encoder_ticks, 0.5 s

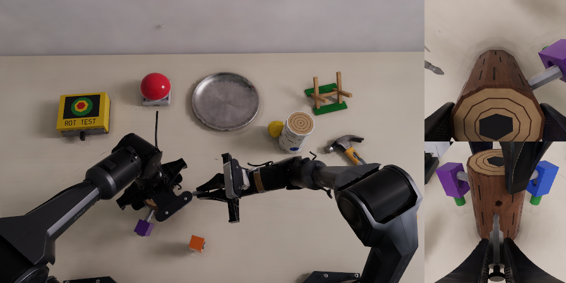R joints 19 114 -45 -81 -59 28, 235 24 93, -7 91 -40, 100 8 0, 11. L joints -37 95 -61 -2 62 111, 229 127 115, 0 -1 -100, -56 83 0, 70. Camera 1 1 876, 43 0 -90, -2 -100 0
2262,3349,1536,1126,1374,2371,11,1628,3133,1352,2020,2756,3309,70

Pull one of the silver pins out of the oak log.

2206,3376,1563,1131,1370,2314,0,1628,3133,1352,2020,2756,3309,50
